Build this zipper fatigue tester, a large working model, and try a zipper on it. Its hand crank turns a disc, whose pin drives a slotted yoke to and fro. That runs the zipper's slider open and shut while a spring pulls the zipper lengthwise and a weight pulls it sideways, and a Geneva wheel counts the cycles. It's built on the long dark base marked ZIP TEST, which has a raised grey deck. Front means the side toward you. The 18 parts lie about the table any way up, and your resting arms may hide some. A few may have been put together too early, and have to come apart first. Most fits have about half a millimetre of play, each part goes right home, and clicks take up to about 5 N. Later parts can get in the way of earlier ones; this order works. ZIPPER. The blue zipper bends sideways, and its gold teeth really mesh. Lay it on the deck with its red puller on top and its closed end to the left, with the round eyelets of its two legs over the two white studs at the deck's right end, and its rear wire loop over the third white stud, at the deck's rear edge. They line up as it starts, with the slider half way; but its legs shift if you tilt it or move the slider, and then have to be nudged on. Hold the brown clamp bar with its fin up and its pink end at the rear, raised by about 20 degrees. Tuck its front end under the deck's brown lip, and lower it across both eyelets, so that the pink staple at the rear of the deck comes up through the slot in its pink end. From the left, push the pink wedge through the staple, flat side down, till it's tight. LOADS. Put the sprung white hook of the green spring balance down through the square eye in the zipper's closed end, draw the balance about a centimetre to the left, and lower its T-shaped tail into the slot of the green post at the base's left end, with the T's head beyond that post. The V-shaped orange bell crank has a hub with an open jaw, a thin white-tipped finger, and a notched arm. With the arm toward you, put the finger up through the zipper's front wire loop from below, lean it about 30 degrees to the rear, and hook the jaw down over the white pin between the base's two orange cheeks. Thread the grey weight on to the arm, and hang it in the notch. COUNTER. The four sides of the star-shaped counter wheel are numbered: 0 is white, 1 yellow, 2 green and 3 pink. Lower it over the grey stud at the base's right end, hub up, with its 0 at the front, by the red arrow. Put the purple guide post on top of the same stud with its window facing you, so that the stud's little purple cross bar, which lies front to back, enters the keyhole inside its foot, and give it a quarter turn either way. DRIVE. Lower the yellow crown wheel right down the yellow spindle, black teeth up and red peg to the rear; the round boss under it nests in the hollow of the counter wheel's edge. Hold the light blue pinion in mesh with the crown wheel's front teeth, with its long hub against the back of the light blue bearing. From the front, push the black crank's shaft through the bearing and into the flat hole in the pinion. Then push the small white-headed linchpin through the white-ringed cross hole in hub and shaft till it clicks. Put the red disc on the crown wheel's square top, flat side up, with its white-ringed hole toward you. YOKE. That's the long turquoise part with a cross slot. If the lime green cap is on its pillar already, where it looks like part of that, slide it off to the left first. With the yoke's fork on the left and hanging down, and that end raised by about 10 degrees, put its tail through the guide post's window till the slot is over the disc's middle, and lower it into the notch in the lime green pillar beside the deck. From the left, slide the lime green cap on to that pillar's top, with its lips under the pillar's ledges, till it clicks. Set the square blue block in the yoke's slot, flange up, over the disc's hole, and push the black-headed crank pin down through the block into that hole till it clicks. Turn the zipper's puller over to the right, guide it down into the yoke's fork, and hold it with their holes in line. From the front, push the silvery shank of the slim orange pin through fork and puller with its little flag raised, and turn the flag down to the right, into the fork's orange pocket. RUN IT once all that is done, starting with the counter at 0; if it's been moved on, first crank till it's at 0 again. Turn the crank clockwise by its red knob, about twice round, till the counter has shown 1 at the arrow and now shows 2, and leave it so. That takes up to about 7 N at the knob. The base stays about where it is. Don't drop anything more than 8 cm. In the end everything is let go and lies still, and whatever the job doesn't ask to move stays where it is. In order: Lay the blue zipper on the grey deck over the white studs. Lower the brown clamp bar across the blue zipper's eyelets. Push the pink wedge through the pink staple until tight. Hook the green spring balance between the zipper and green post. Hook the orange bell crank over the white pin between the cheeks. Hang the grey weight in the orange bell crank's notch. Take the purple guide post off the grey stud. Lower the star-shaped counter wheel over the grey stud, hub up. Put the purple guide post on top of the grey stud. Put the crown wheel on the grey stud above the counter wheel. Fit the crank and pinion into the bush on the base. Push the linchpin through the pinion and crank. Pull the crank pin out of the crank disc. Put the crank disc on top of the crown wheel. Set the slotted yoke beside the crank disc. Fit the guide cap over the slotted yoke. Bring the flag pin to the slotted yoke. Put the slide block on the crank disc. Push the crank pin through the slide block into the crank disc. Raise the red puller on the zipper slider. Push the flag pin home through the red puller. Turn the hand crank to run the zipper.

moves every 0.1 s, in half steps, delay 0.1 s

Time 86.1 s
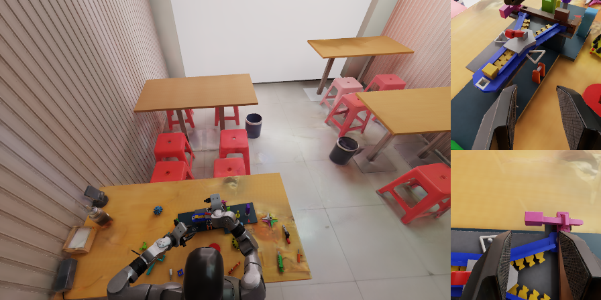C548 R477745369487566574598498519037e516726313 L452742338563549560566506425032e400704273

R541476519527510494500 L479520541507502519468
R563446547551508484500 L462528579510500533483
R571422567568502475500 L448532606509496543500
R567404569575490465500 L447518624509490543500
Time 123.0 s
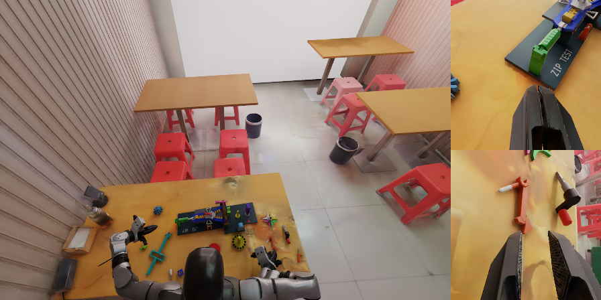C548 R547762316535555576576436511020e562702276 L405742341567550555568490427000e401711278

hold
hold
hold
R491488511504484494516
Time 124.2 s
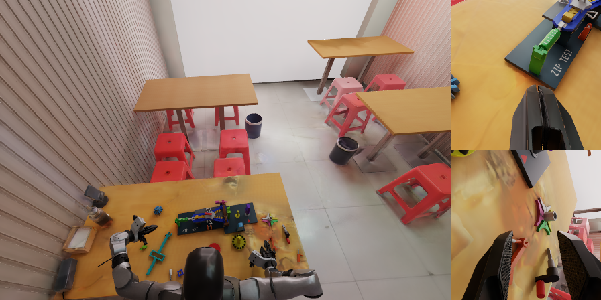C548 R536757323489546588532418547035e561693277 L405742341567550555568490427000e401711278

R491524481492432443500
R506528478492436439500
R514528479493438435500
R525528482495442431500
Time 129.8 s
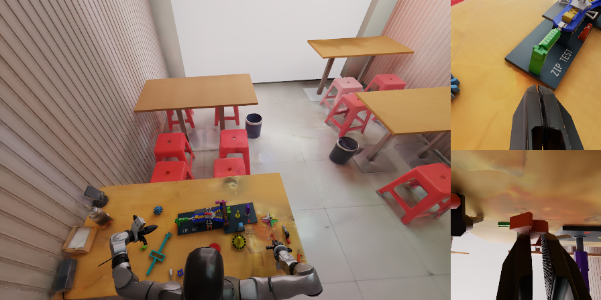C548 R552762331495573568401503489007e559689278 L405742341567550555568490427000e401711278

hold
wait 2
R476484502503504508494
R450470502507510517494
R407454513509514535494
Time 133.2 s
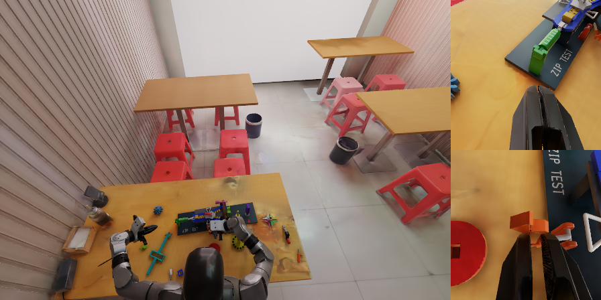C548 R470760338423564498487488598007e532734303 L405742341567550555568490427000e401711278

R494488502
R496494500
hold
hold
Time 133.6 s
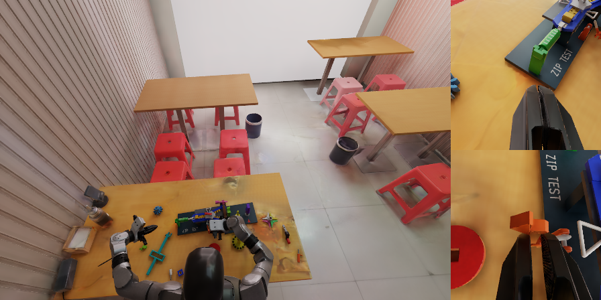C548 R469759338422563498487487598007e532733304 L405742341567550555568490427000e401711278

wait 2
R500498504
R501498508498498498494
R501498508
R501500510496498498494
R501500508494496500494
R501502508
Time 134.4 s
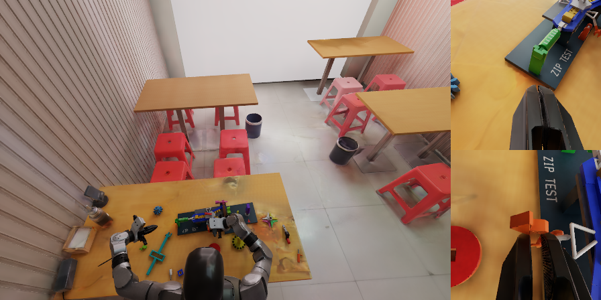C548 R469758340423563496485488598007e531732305 L405742341567550555568490427000e401711278

R504504502
hold
hold
hold
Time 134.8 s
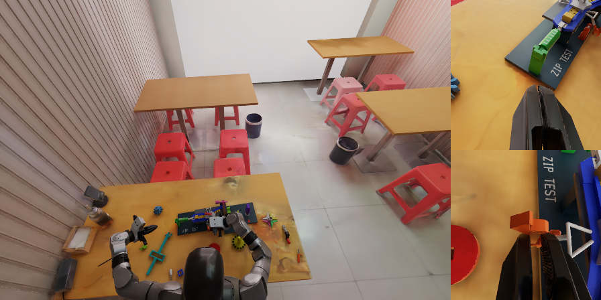C548 R469758340423563494484489598007e530732306 L405742341567550555568490427000e401711278

R502498504
R502496506
R499492508
R499492510
R499490510
R499490510
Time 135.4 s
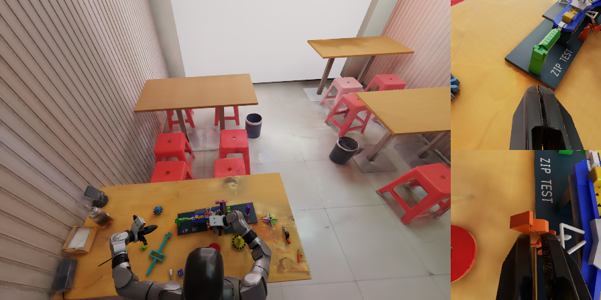C548 R469757341423563494484489598007e530731307 L405742341567550555568490427000e401711278

R497490508
R497492508
R497492508
R497492510
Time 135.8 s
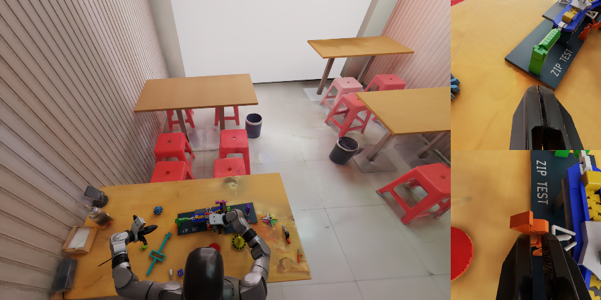C548 R469755343423563494484489598007e529730308 L405742341567550555568490427000e401711278

R500496506510502501494
R500500502520502503494
R500502500528500504494
R500500504532500504494
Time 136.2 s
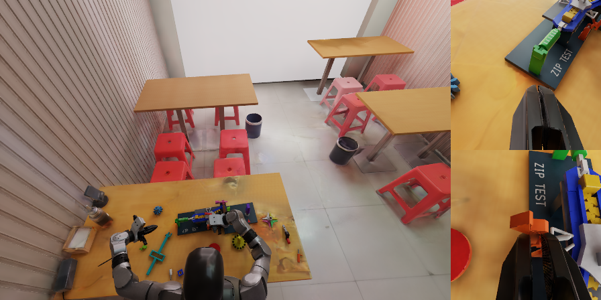C548 R468755342422562497484484597007e530731307 L405742341567550555568490427000e401711278

R500500504532500504494
R500500504532500502494
R500502504524500502494
R500504504516500501494
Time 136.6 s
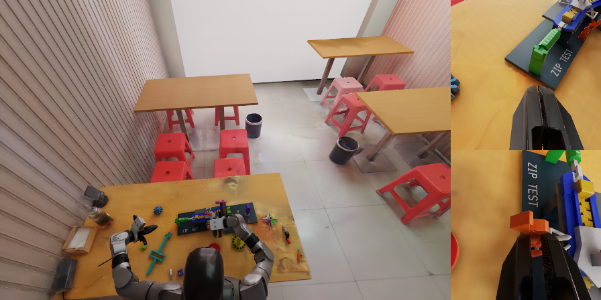C548 R468755343420559508485468593007e532733304 L405742341567550555568490427000e401711278

R502508502510500501494
R502510502508500499494
R502510502508500499494
R502512502508500499494
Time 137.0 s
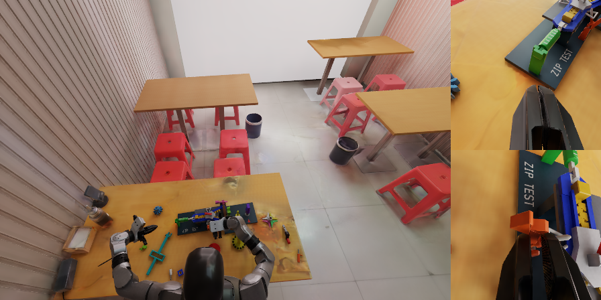C548 R468756343419558511485462591007e533734302 L405742341567550555568490427000e401711278

R502514502508502499494
R502516504508502499494
R500500500500500500494
R500500500500500500494
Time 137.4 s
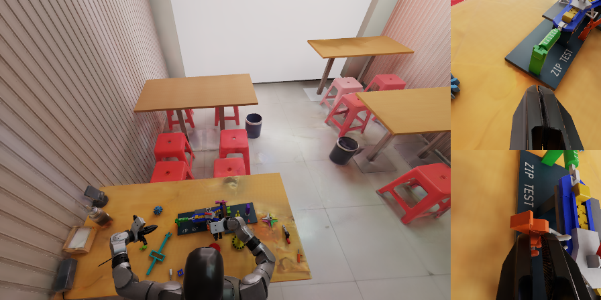C548 R468756343419557512484458589007e534734302 L405742341567550555568490427000e401711278

hold
hold
hold
R500498500494502500494
R500494500486504499494
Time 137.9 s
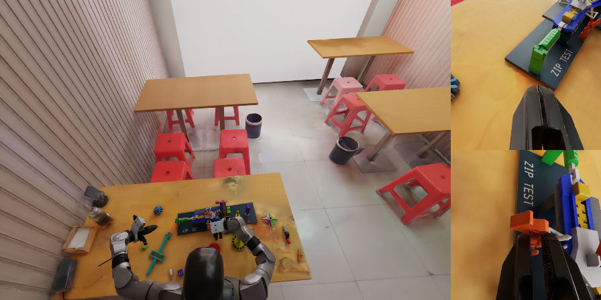C548 R468756343419557512484458589007e533734302 L405742341567550555568490427000e401711278

R500494500476502498494
R500494502474502498494
R502498502470502496494
R502498502470502496494
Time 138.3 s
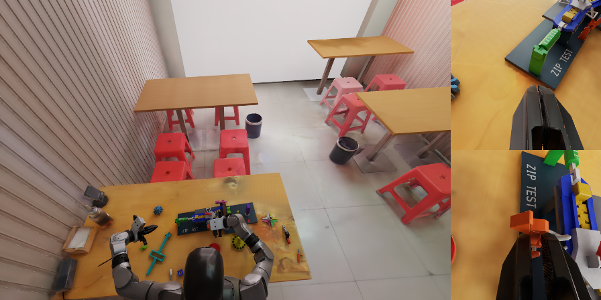C548 R468755343420559506484470594007e532733304 L405742341567550555568490427000e401711278

R502498502470502496494
R502498502470502496494
R504502498480502497494
R504506494490502497494
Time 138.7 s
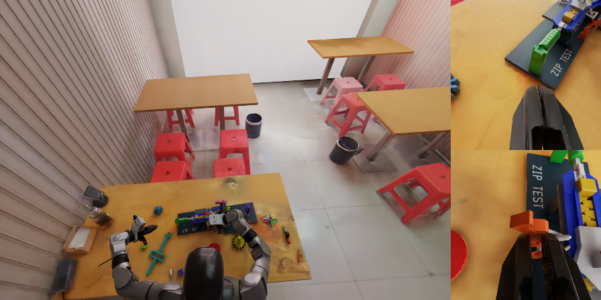C548 R468754343421562496484486598007e529730308 L405742341567550555568490427000e401711278

R505508492
R503508492
R503510492
R502510494
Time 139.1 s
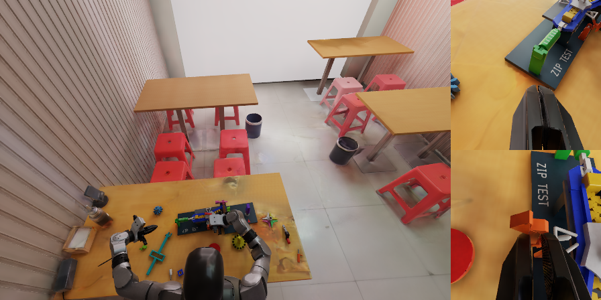C548 R469755342422562495484489598007e529731307 L405742341567550555568490427000e401711278

R502510494
R502510494
R502510494
R504510494
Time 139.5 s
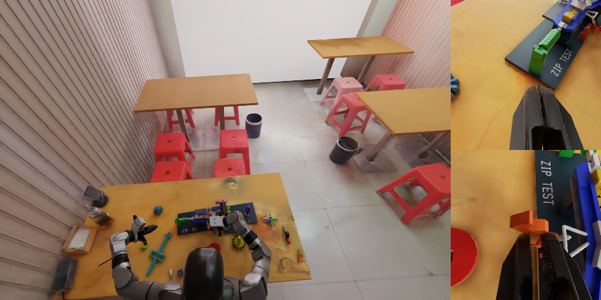C548 R469757340421562494484489598007e530732306 L405742341567550555568490427000e401711278

R504506496
R502504498
hold
hold
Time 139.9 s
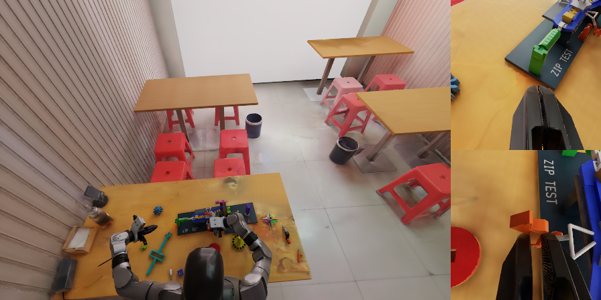C548 R469758340421561494484489598007e530732306 L405742341567550555568490427000e401711278

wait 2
R504504502
R504504504
R504502504
R504502504
hold
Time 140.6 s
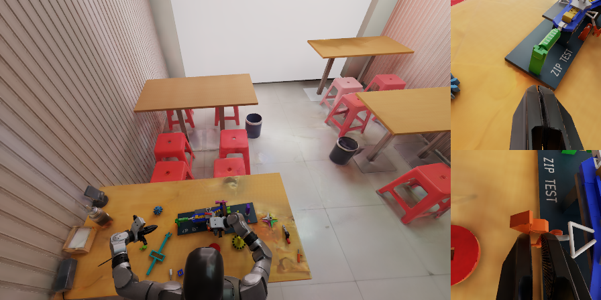C548 R469758340421562494484489598007e530732305 L405742341567550555568490427000e401711278

hold
R500496504
R500492506
R499490508
